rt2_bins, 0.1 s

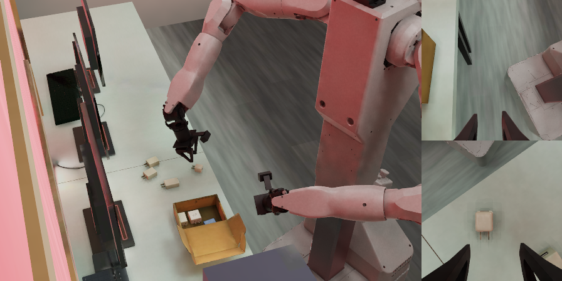R 399 -445 88, -19 28 -94, 83 56 0, 49. L 387 -53 132, -28 -60 -75, -91 41 1, 23. Base. Head -44 60. Camera 1360 851 1548, -48 -59 -65, -78 63 0

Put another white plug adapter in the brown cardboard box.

0 126 126 126 128 128 128 115 128 128 128 128 128 128 186 128 128 128 128 128
